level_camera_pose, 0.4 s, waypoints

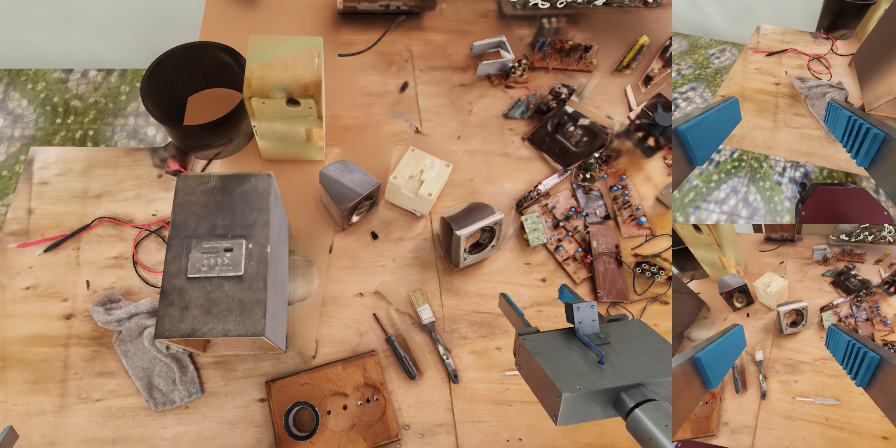R 262 544 120, -12 67 73, 99 2 14, 74. L -469 597 -56, -11 67 73, 98 -3 17, 74. Base. Camera 803, -1 92 39, 100 1 0
R566636280488567573599502514074 L383649236489567573598497517074 B500500500

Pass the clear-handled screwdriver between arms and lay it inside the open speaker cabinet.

R574645277489581557596524484033 L394652238496561579600503502050
